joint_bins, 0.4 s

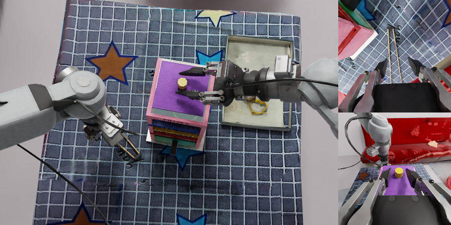R joints -14 28 -25 108 55 -20 -46, 431 -13 342, 13 90 -42, 99 -14 0, 44. L joints -16 -38 72 -109 8 15 71, 370 184 100, -1 0 -100, -72 70 0, 55. Camera 137 3 1155, 27 1 -96, 4 -100 0

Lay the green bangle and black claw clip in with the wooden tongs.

128 128 128 128 128 128 128 113 121 127 135 127 125 128 126 143
